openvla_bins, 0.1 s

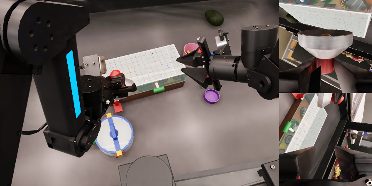R 114 -74 544, -72 -16 67, -46 -62 -64, 35. L -67 -45 590, 26 -55 80, -93 9 37, 30. Camera 713, 0 -48 -88

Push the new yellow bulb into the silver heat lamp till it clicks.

137 128 127 125 135 131 107 128 125 131 133 130 136 0
